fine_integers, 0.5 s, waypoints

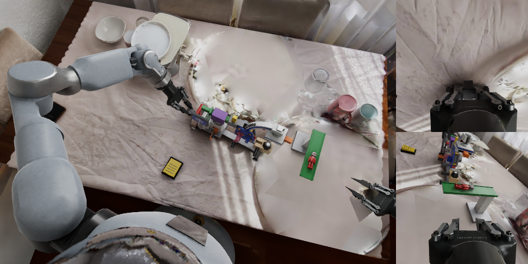R 453 -402 153, 31 76 -57, 94 -16 30, 32. L 482 224 37, -2 -61 -79, 100 -3 0, 24. Camera 100 -12 1011, 31 16 -94, 46 -89 0
45260,-40164,15293,-17806,-17541,-12038,3225,48153,22440,3688,18763,18132,-6369,2399

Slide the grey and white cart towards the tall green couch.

45266,-40150,15247,-17746,-17670,-11958,3238,48090,20683,3687,18775,18019,-6370,0
